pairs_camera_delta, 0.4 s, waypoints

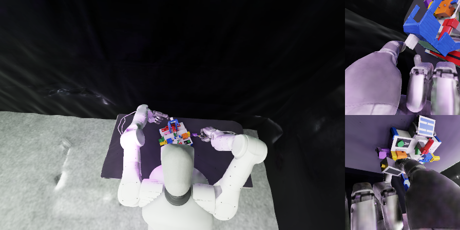R 227 165 1231, -29 47 84, -14 84 -52, 16, tips -36 -83 196, -34 -105 195, -18 -75 99, 1 -78 91, 19 -87 80. L -38 24 1334, 94 34 6, -15 26 95, 29, tips -44 77 197, -42 113 197, -17 75 101, 3 76 93, 21 82 84. Camera 1324, 2 -53 -85

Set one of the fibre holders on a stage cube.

R: position x=-104 y=-15 z=+77 rotation rx=+0.9 ry=-12.0 rz=-19.9 grip=-4 thumb thumb_x=+0 thumb_y=+0 thumb_z=+0 index index_x=+0 index_y=+0 index_z=+0 | L: position x=+0 y=+0 z=+0 rotation rx=+0.0 ry=-0.1 rz=+0.1 grip=+3 thumb thumb_x=+0 thumb_y=+0 thumb_z=+0 index index_x=+0 index_y=-1 index_z=+0
